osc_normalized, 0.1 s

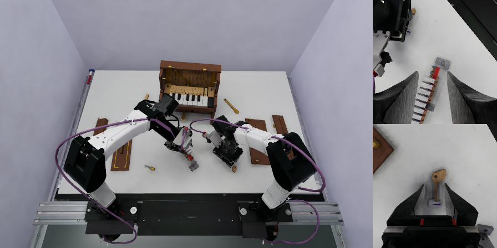R 207 -191 26, 0 0 -100, -75 66 0, 34. L 202 4 175, -38 -75 -54, -82 55 -19, 36. Camera -159 19 971, 51 -1 -86, 1 -100 1

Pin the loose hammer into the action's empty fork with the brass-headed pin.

[-0.001, 0.004, -0.007, 0.000, 0.000, 0.000, 0.26, 0.000, 0.000, 0.000, 0.000, 0.000, 0.000, 0.20]
